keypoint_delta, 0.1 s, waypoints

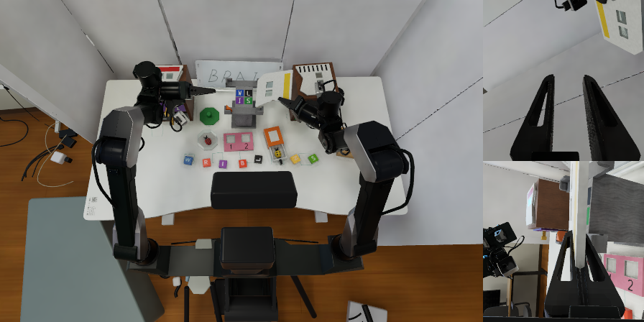R 132 771 469, -72 28 63, 39 92 4, 5. L -97 697 458, 100 -1 0, 1 87 50, 29. Camera 983, 0 95 32, 100 0 0

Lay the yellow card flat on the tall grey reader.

R504480500489493486484483489 L501499500500497496500504501
